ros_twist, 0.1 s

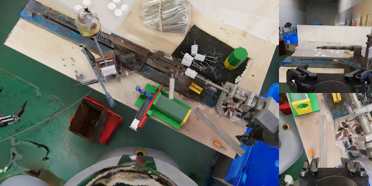R 237 -386 151, 15 8 -98, 74 -67 6, 56. L 304 457 229, 90 -36 -24, -37 -93 0, 103. Camera 116 -6 1044, 27 2 -96, 7 -100 0

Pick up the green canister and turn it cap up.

right_twist: {linear: {x: 0.080, y: -0.013, z: 0.164}, angular: {x: 0.21, y: -0.25, z: -0.07}}
right_gripper: {position: 0.065}
left_twist: {linear: {x: 0.000, y: 0.000, z: 0.000}, angular: {x: 0.00, y: 0.00, z: 0.00}}
left_gripper: {position: 0.103}
